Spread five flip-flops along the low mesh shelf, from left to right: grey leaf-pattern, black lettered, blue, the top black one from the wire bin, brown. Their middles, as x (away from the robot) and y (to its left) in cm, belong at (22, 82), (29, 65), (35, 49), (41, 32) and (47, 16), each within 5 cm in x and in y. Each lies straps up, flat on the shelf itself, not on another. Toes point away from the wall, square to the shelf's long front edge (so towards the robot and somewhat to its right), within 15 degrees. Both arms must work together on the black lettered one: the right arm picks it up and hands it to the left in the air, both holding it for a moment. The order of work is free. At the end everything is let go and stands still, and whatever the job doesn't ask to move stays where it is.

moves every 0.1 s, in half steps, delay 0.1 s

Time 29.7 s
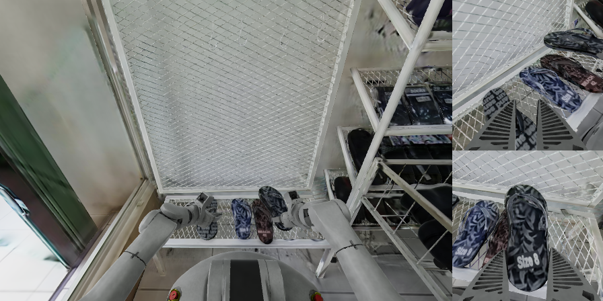C530 R558679394492579561597493521084e559603262 L483672400540567562572519434040e416596270 E500530

R472492505513458483490 L519482483515538513500
R470492505513456483490 L517482485515538511500
R468490505513456483490 L517482485515540511500
R470490507513458483490 L517484483515538513500
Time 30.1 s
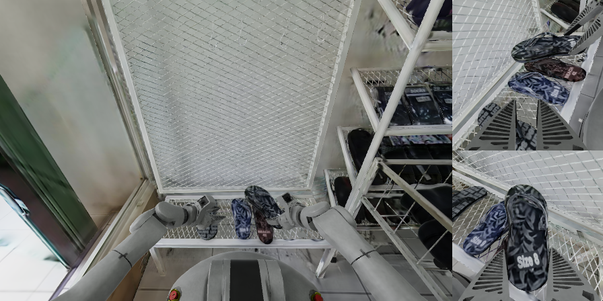C530 R550677396480574565586481548084e571603259 L487670395551565556550531419040e409591272 E500530

R468490509513458483490 L517482483515538513500
R468488511513458483490 L519484483515538511500
R468488511513458483490 L517482485515538511500
R466488512513456485490 L519482483515538513500
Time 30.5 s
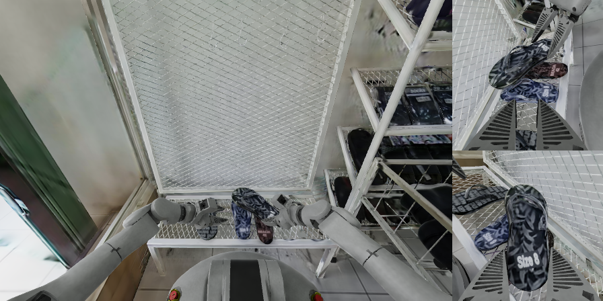C530 R542674397468571563565468569084e581601260 L491667391559565547524542412040e404585277 E500530

R464488512513456485490 L517482485515538513500
R466486512515456483490 L517482487515536511500
R464486512515456485490 L514484491512530509500
R464486512513458485490 L514486491510526508500
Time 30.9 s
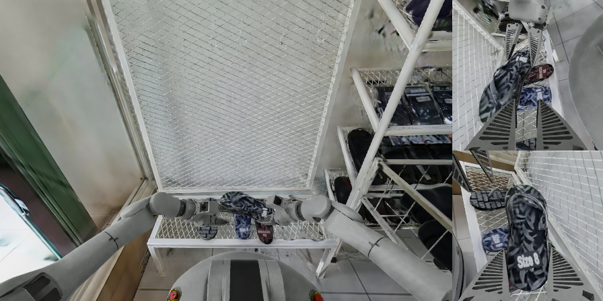C530 R534672399456568558538456581084e587597266 L495665387564567538498551414040e402581282 E500530

R464486512513458485490 L512488493508520506500
R462486512513458485490 L510490496506516504500
R470484509511462487490 L508494496504512504500
R472478505512468489490 L506494496504510502500
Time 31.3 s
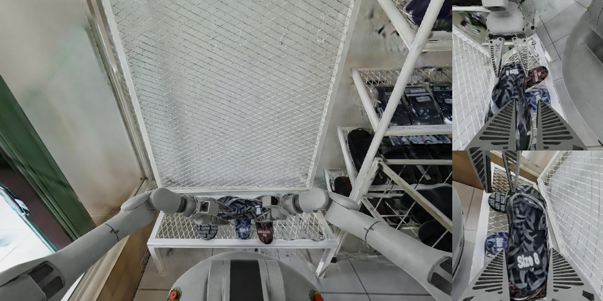C530 R526670400446568549510447584084e588593275 L497663385566568532485554417040e402578286 E500530

R482470493508480494490 L506496496502508502500
R489466478504490496490 L504498496502508502500
R499472476 L504496500
R505482478
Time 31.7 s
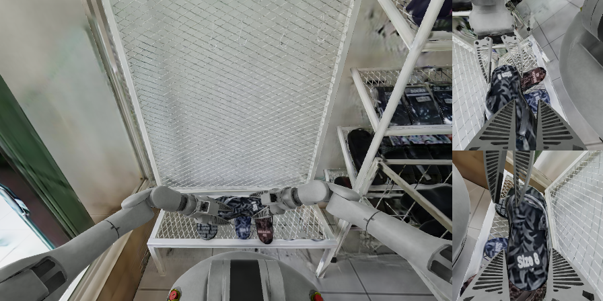C530 R522663399443568546497442582084e590591277 L498662384567568530480555419040e402577287 E500530

R503488482
R501490486
R502498490
R502502494
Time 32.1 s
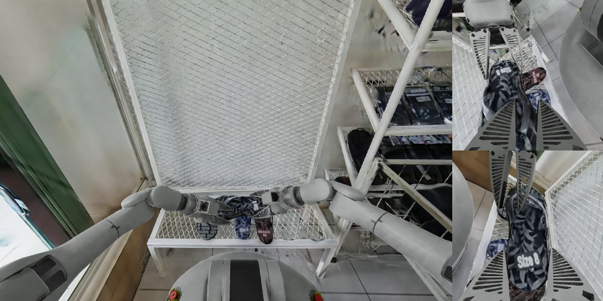C530 R523659396443568546496442582084e593591275 L498662384567568530480556419040e402577287 E500530

R502504496
R502504498
R502504498
R502504498
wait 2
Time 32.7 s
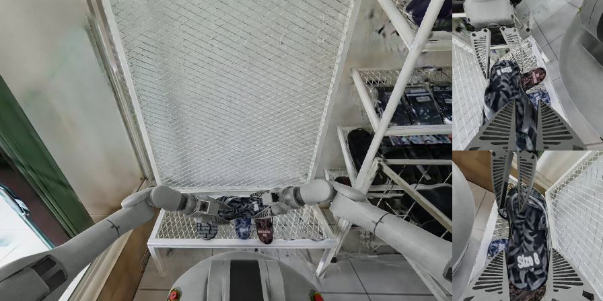C530 R523660396443568545497443582084e593591274 L498662384567568530479556420040e402577288 E500530

hold
L500500500500500500460
L500500500500500500460
L500500500500498500480
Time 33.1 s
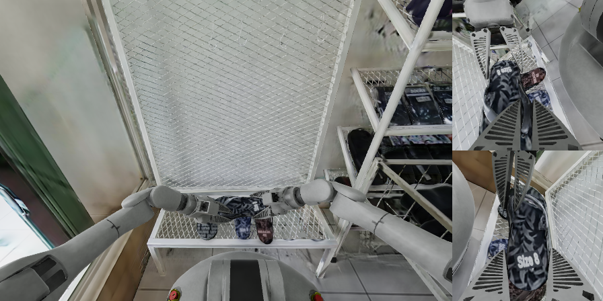C530 R523660396443568546497443582084e593591274 L498662384567568530479556420016e402577288 E500530

L500498502500498500489
L500498502500498500489
L500498502500500500489
hold
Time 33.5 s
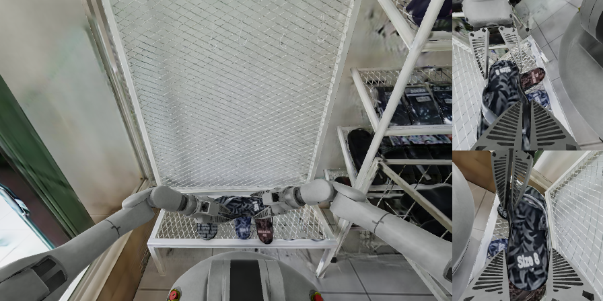C530 R523660396443568546497443582084e594591274 L498663384567568530479555419012e402577287 E500530

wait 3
R498502498498500500527
R500502498498500500527
R500502500500500500525
R496496502500500500505
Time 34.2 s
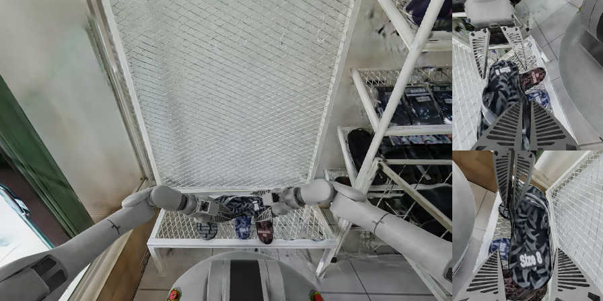C530 R523660395443569545497443582107e593591274 L498662384567568530479555419012e402577288 E500530

R496496502
R496498500
hold
R508492496
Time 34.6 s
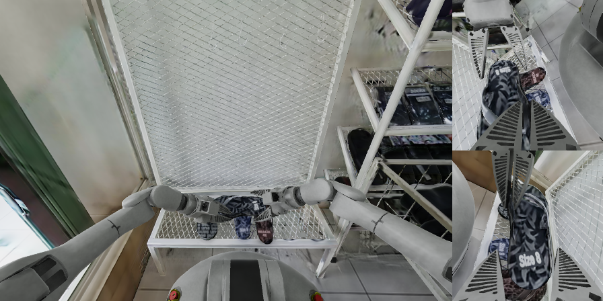C530 R523660396443569545497443582109e594591274 L498662384567568530479555419012e402577287 E500530

R518486491
R547474480500502500500 L488502505498492498490
R567462473498506502500 L478504509496486494490
R545492476492522504500 L459510514492476492490
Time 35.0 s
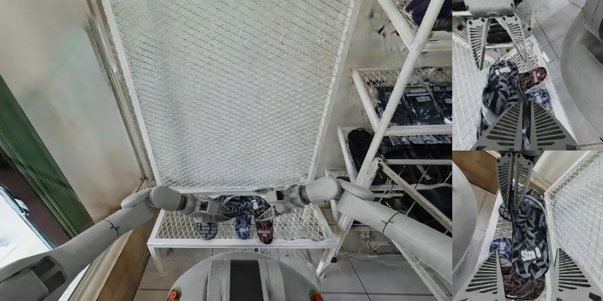C530 R528655393443568546498443582109e597590271 L497662385567567531483555418012e402577286 E500530

R511524485486536509500 L445514519488468491490
R487536487485540513500 L433518521485462489490
R482534493487540513500 L431520521485460489490
R480536493487542513500 L429522519483460489490
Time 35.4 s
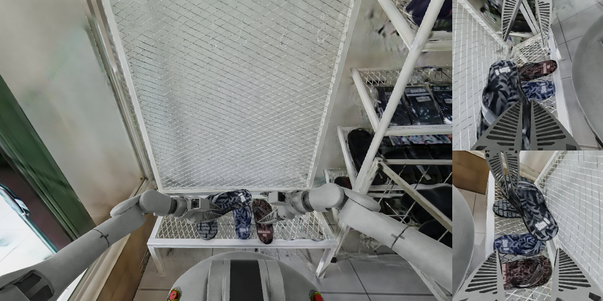C530 R530658391450569553520450584109e596593263 L485663391564565542507549413012e399579280 E500530

R482534495487542513500 L431522517483460487490
R482534495485542513500 L431520519483458487490
R482532497487542513500 L433522519483458487490
R482532497487542513500 L435520521483458487490
